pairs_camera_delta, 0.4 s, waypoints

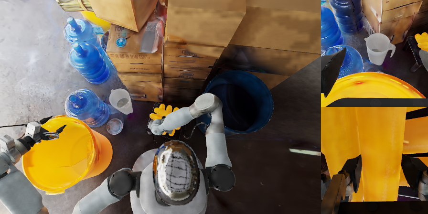R 32 114 1334, 16 -4 99, -38 92 10, 47. L -525 71 867, 39 -51 76, 88 44 -16, 92. Camera 1565, -1 -31 -95

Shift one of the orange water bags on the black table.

R: position x=+0 y=-5 z=-17 rotation rx=-0.2 ry=+0.0 rz=-0.3 grip=-46
